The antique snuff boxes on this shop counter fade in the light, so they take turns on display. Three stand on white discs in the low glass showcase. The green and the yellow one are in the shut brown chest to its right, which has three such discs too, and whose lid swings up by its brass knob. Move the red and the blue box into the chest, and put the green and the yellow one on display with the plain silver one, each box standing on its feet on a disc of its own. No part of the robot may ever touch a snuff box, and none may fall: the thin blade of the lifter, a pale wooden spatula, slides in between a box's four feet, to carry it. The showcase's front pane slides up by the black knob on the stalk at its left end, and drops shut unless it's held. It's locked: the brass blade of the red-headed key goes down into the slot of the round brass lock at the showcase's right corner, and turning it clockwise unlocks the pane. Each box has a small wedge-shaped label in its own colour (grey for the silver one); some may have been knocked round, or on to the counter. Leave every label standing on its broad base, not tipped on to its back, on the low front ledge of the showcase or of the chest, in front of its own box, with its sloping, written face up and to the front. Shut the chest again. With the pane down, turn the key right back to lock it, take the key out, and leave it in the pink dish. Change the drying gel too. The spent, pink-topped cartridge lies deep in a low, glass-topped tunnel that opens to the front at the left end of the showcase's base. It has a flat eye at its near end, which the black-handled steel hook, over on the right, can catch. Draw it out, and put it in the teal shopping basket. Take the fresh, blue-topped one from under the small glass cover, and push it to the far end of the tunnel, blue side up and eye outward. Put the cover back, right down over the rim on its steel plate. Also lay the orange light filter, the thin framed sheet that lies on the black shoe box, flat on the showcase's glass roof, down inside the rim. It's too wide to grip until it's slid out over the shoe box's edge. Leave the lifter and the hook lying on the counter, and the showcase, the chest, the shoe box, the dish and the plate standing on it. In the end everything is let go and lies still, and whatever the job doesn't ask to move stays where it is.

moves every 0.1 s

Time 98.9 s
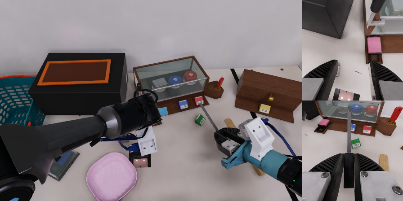C551 R550636325456550574586500551018 L487638339488587548597499526061

L498497500
L498498500
hold
hold
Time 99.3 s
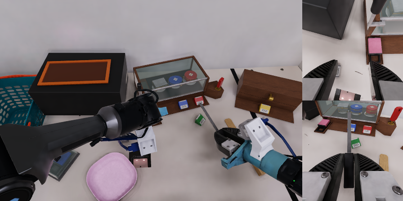C551 R550636325456550574586500551018 L486638339487586548597500526061

hold
hold
L508503509
L516507519
L525512530
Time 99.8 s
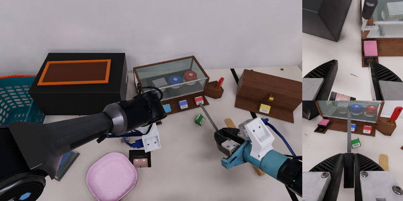C551 R550636325456550574586500551018 L490638343487586549596499526061

L529517535
L526521534
L521525530
L510526520
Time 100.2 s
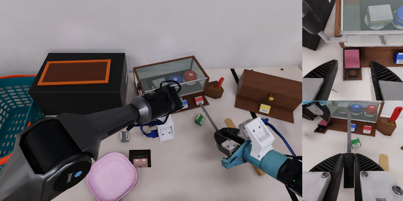C551 R550636325456550574586500551018 L500644353487586550597499526061

L502526512
L499518506
L500510504
L501504503
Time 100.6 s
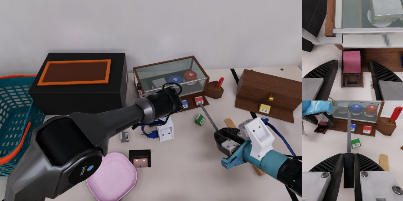C551 R550636325456550574586500551018 L499649355485586548596502527061

L501502503
L501502503
L501502502
L501502500
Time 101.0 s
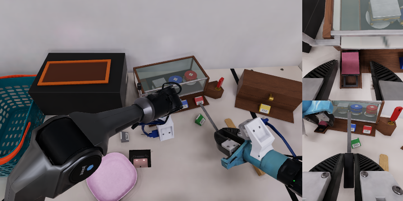C551 R550636325456550574586500551018 L500649355486586549596501526061

hold
hold
hold
hold
hold
